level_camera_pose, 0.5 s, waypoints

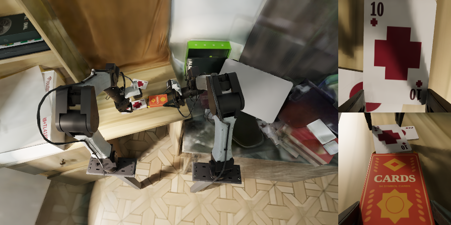R -12 801 486, -91 41 -10, -10 4 99, 62. L -190 806 450, 29 96 2, 38 -9 -92, 55. Camera 848, 1 89 46, 100 -1 0
R497700371409541490490504599062 L453702363529596502538491408055

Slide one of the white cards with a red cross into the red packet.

R497700371409541490490504599040 L453700363530595505538493408051
